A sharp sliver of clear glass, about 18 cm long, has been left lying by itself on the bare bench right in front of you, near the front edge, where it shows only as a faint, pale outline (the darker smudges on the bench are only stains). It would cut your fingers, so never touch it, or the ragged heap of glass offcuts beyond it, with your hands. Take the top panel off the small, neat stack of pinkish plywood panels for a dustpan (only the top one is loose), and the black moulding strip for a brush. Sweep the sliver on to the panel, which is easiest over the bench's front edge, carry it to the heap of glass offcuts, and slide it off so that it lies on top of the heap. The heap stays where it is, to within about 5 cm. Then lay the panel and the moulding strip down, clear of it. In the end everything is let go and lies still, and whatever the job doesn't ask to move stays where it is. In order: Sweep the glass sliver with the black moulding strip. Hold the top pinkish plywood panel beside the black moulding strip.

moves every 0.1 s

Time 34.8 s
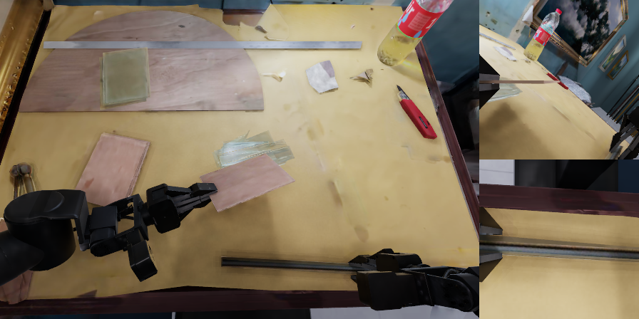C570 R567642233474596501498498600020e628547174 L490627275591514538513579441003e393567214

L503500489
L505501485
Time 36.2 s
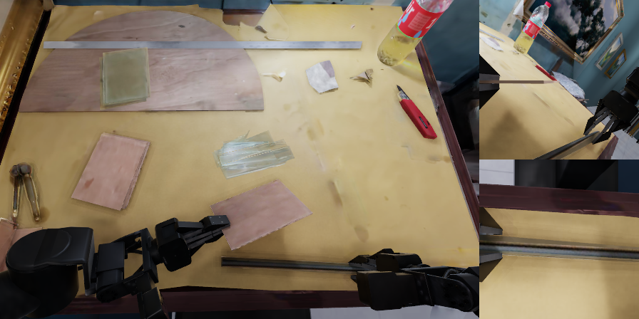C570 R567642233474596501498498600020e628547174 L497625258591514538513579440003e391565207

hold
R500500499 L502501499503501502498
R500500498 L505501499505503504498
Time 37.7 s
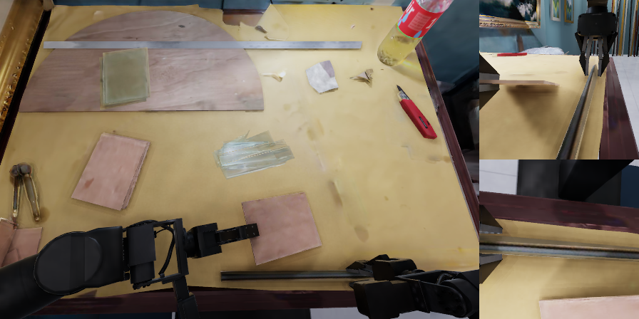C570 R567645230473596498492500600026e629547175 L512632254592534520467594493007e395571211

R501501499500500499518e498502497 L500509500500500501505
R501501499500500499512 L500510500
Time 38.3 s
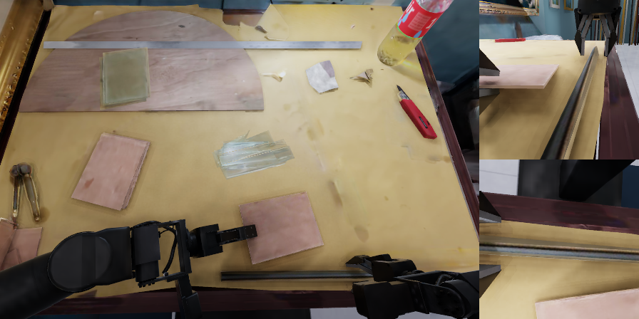C570 R567645229474597498492500600045e628547175 L511640254589541520460591492014e397573211

L498512499499500503500
L498508499499500503500
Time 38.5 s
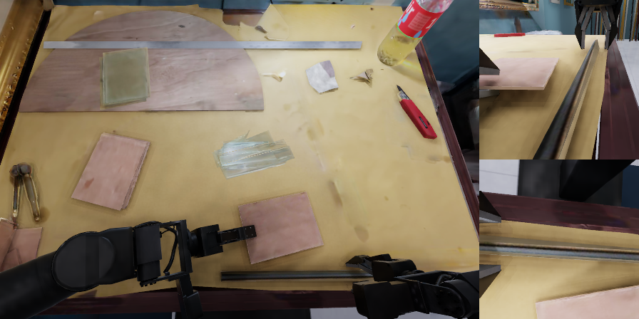C570 R567645229474597498492500600045e628547175 L511642254588543520458590491015e398573211

L499504500
hold
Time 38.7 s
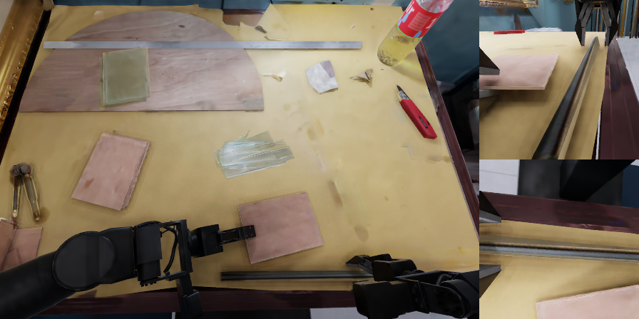C570 R567645229474597498492500600045e628547175 L511643254588544519457590491015e398573211

hold
hold
R500497500 L498501499
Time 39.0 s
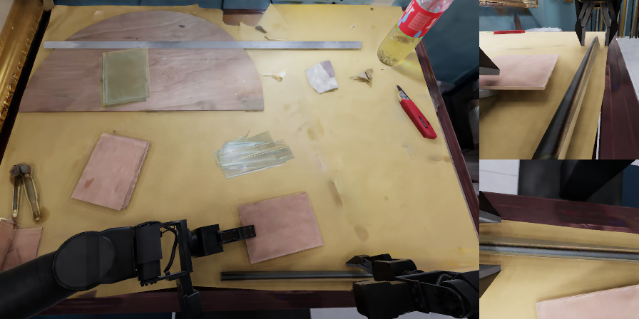C570 R567645230474597498492500600045e628547175 L511643254588544519457590491015e398573211

R500494500 L495500498
R499487499 L488500497
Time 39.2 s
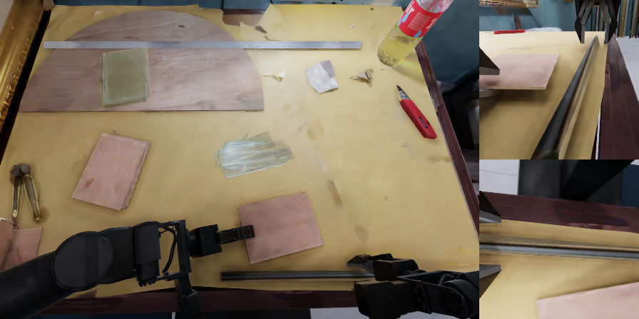C570 R567643230474597499493500600045e629546174 L509643254588544519457590491015e397572211

R500482499 L483500496
R505477499 L481493496500500500509
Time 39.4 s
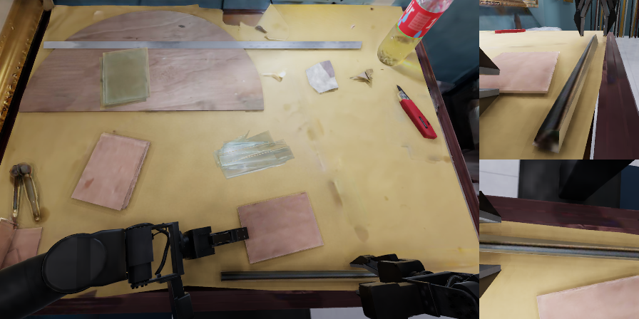C570 R568639230474597498493500600045e629543174 L506643253588544519457590491017e395570211

R510475499 L481485496500500500509
R516475499 L482474496500500500522
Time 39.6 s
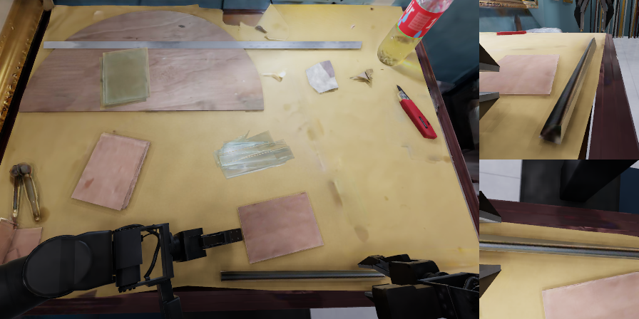C570 R569636230474597498492500600045e630540173 L503640252588544519457590491022e392567210

R520475499 L483467497500500500517
R518482499 L488473498500500500517
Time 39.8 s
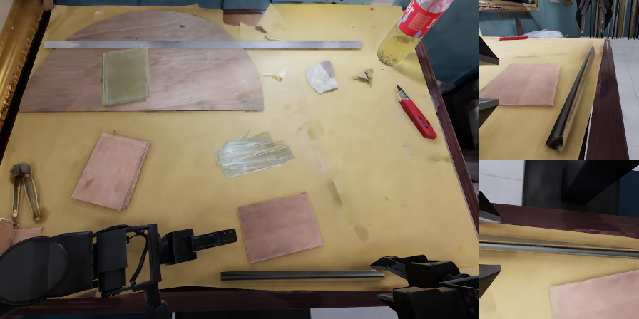C570 R574630230474596498492500600045e628534168 L499633251588544519457590491038e388560210

R513488500 L492482499500500500509
R505494499e493498490 L497491499500500499505
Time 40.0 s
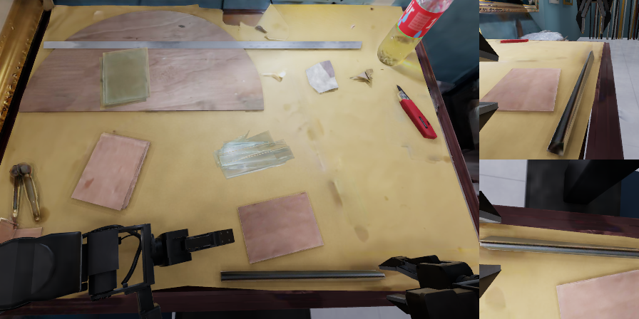C570 R576628229474597498492500600045e627532166 L497630251588544519457590491044e386557210

R501498500e495502494 L498497500
hold
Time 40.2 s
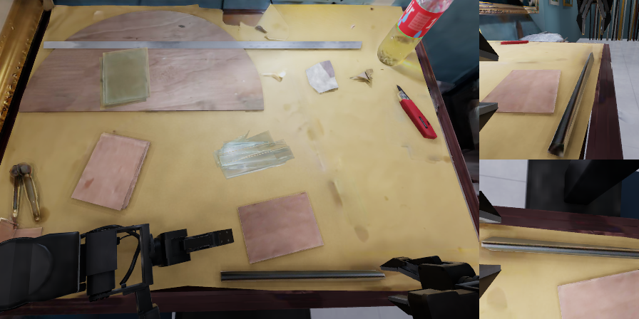C570 R576628229474597498492500600045e626532165 L497629251588543519458590491045e386557210

hold
hold
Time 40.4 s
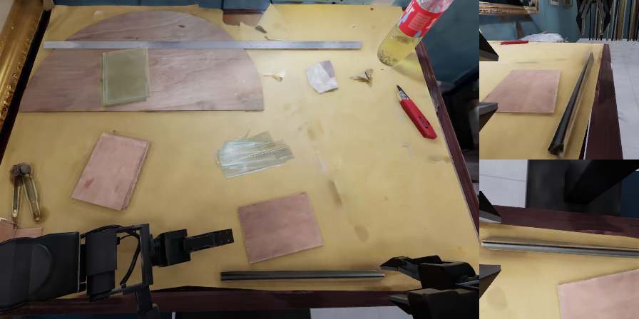C570 R576628230474597498492500600045e626532165 L497629251588543519458590491045e386557210

hold
hold
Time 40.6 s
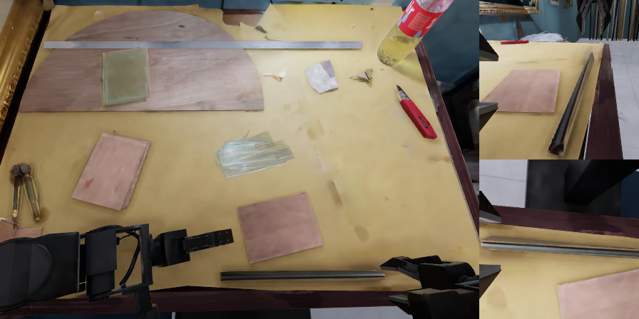C570 R576628230474597498492500600045e626532165 L497629251588543519458590491045e386556210

hold
hold
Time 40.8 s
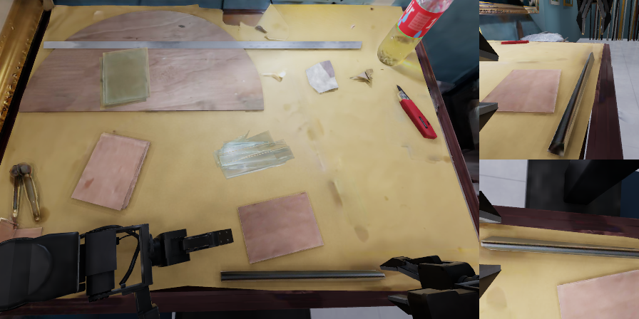C570 R576628230474597498492500600045e626532165 L497629251588543519458590491045e386556210

hold
hold
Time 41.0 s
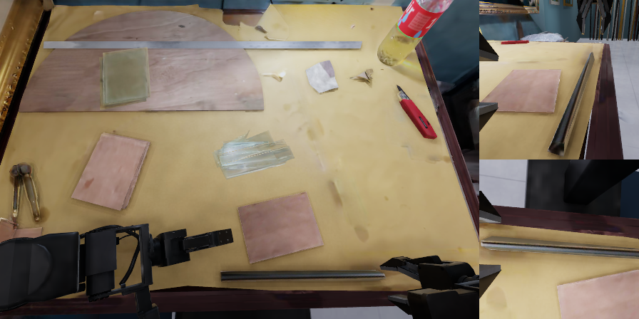C570 R576628230474597498492500600045e626532165 L497629251588543519458590491045e386556210

hold
hold
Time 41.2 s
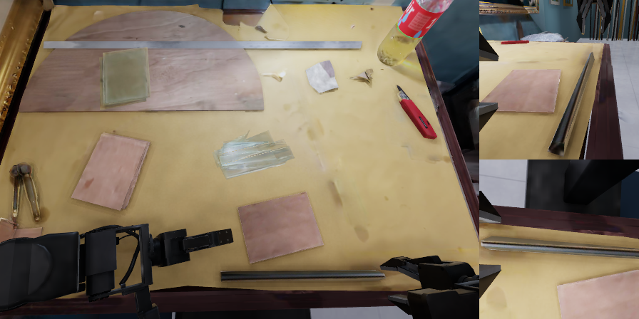C570 R576628230474597498492500600045e626532165 L497629251588543519458590491045e386556210

hold
hold
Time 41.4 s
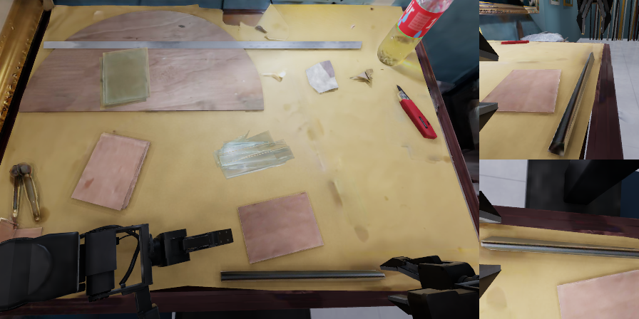C570 R576628230474597498492500600045e626532165 L497629251588543519458590491045e386556210

done
